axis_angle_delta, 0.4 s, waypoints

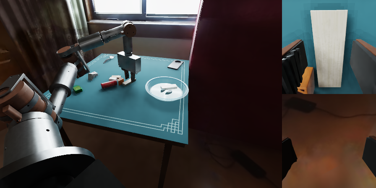R 652 -465 -364, 73 -1 -69, 1 -100 3, 72. L 633 570 32, 0 0 -100, -2 -100 0, 42. Base. Head 41 37. Camera 133 49 439, 61 53 -59, 65 -76 -1

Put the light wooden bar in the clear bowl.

right position: 0.0 0.0 0.0
left position: 0.0 0.0 -0.6; gripper: 1.7
base: 0.0 0.0 0.0
head: -0.1 -0.1
